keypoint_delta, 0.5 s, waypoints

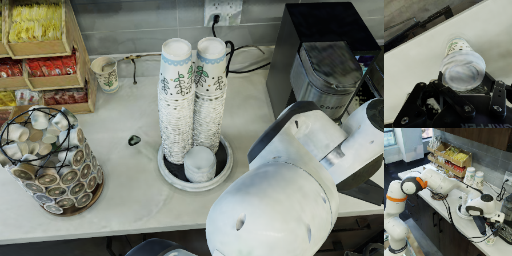R 354 722 418, 11 96 27, -93 0 37, 78. Camera 850, 0 80 60, 100 1 0

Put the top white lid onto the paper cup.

R499491500510501497492501505
